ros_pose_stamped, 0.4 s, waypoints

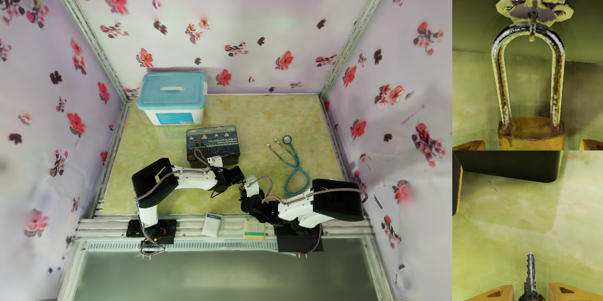R 174 -91 42, 83 32 -45, 37 -93 2, 15. L 236 36 21, 59 10 -80, 20 -98 2, 44. Camera -165 -3 950, 50 -1 -87, -1 -100 0
right_pose: {position: {x: 0.1740, y: -0.0908, z: 0.0420}, orientation: {x: -0.836, y: -0.165, z: -0.516, w: 0.090}}
right_gripper: {position: 0.0149}
left_pose: {position: {x: 0.2363, y: 0.0361, z: 0.0211}, orientation: {x: -0.945, y: -0.096, z: -0.312, w: 0.023}}
left_gripper: {position: 0.0441}

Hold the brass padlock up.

right_pose: {position: {x: 0.1741, y: -0.0876, z: 0.0441}, orientation: {x: -0.835, y: -0.163, z: -0.517, w: 0.092}}
right_gripper: {position: 0.0092}
left_pose: {position: {x: 0.2425, y: 0.0374, z: 0.0110}, orientation: {x: -0.946, y: -0.088, z: -0.312, w: 0.014}}
left_gripper: {position: 0.0439}
